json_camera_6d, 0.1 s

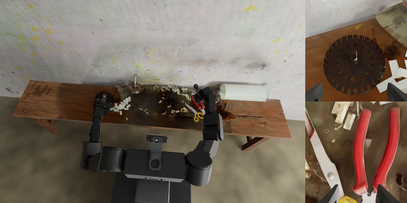R 362 -7 1440, -6 36 93, 91 -37 21, 41. L -361 3 1339, -9 -40 91, 93 29 22, 70. Camera 1327, 1 -50 -87
{"right": {"position": [0.362, -0.007, 1.440], "rotation": [-0.417, -0.856, 0.305, 0.907, -0.368, 0.206], "gripper": 0.041}, "left": {"position": [-0.361, 0.003, 1.339], "rotation": [0.354, -0.869, -0.345, 0.931, 0.292, 0.220], "gripper": 0.070}}

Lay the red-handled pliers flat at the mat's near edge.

{"right": {"position": [0.360, -0.003, 1.449], "rotation": [-0.411, -0.857, 0.310, 0.908, -0.358, 0.216], "gripper": 0.042}, "left": {"position": [-0.362, 0.003, 1.338], "rotation": [0.354, -0.868, -0.348, 0.931, 0.291, 0.220], "gripper": 0.070}}
